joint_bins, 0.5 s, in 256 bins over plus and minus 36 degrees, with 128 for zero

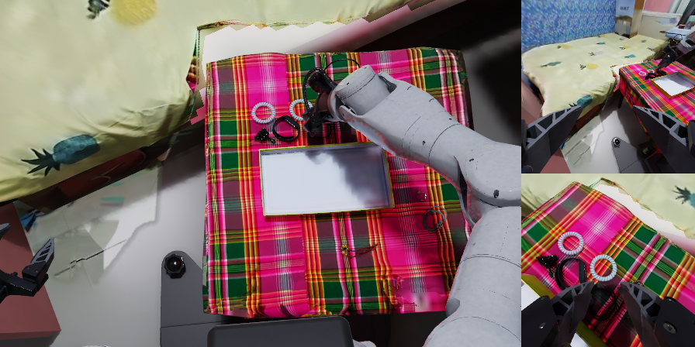R joints -24 -58 -14 -62 79 32 4, 535 -147 52, 32 25 -91, 61 -79 0, 42. L joints 133 -73 -149 -120 -13 28 -69, 256 403 261, 75 -33 -57, -38 -92 3, 79. Camera 86 14 1169, 27 -2 -96, -8 -100 0

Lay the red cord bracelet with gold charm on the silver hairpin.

144 158 117 82 111 130 139 137 128 128 128 128 128 128 128 255
